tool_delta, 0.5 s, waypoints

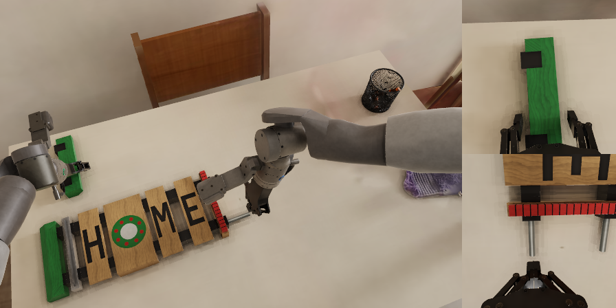R 46 766 329, -16 98 -6, -36 0 93, 0. L -404 785 433, -19 87 46, 93 1 37, 63. Camera 811, 0 85 53, 100 0 0

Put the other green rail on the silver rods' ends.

R500500500500500500500 L499499505500500500497
